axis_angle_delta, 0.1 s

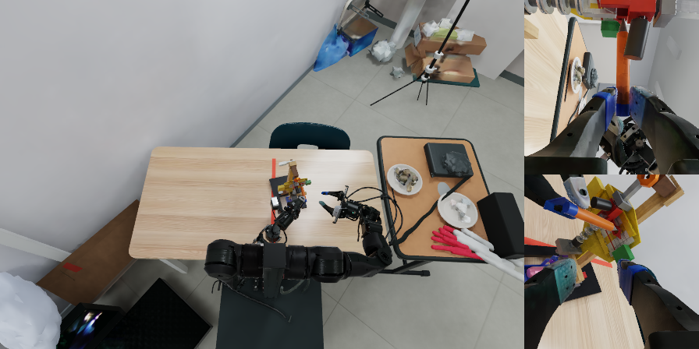R 308 -197 230, 42 89 -17, 69 -20 70, 33. L 304 -122 222, 78 -62 -4, 5 -1 100, 10. Camera -160 24 1328, 46 2 -89, 4 -100 0

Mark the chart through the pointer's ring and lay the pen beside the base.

right position: 0.0 0.0 0.0; rotation: 0.80 -0.40 -0.44 0.1; gripper: 3.2
left position: -0.8 0.1 0.0; rotation: -0.03 -0.01 -1.00 1.3; gripper: 0.0
